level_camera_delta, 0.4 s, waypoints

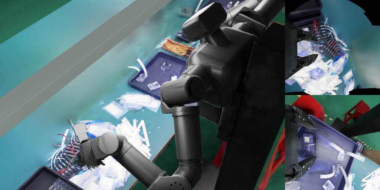R 292 1230 1363, -4 93 -37, -99 0 10, 108. L -231 1209 835, -22 86 45, 90 0 43, 55. Camera 1253, 0 70 71, 100 0 0

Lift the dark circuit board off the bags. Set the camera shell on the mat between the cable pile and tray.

R500527500499499500499 L501526500499499500501
